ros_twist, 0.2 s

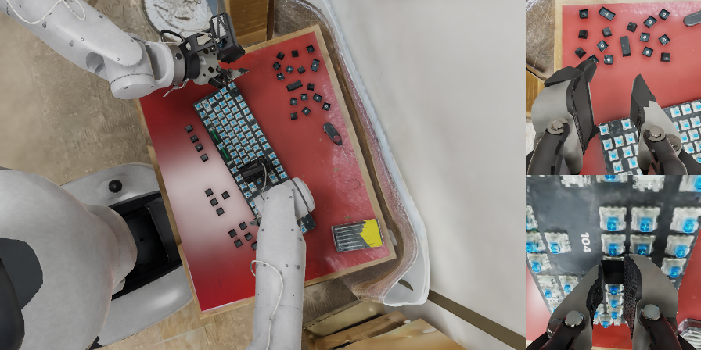R 424 -64 38, 1 0 -100, 99 10 1, 14. L 460 248 212, 82 -11 -57, -12 -99 1, 23. Camera 383 -48 1068, 3 7 -100, 92 -40 0

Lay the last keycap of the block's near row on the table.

right_twist: {linear: {x: 0.005, y: -0.003, z: 0.042}, angular: {x: 0.00, y: 0.00, z: 0.00}}
right_gripper: {position: 0.003}
left_twist: {linear: {x: 0.000, y: 0.000, z: 0.000}, angular: {x: 0.00, y: 0.00, z: 0.00}}
left_gripper: {position: 0.023}
